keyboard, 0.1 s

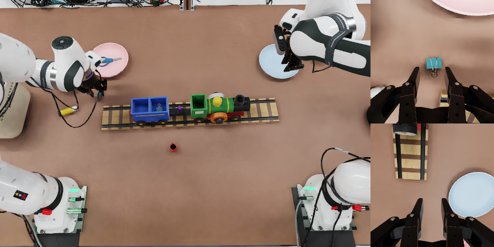R 374 791 540, 1 100 0, -11 0 99, 31. L -414 1004 538, -1 100 -1, 99 1 13, 43. Camera 1035, -1 93 36, 100 1 0

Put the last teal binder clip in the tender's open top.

L> f1
